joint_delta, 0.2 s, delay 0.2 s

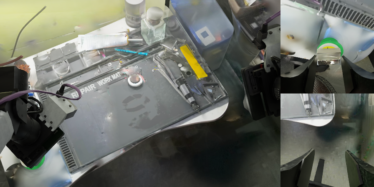R joints -2 70 63 -49 -9 -14, 285 -239 175, 55 15 -82, 26 -97 0, 59. L joints 0 93 58 -52 4 50, 256 266 45, 4 -7 -100, -76 -65 1, 46. Camera 53 35 806, 39 -4 -92, -11 -99 0

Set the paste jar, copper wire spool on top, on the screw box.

R500500500500500500501 L499477560415501498518
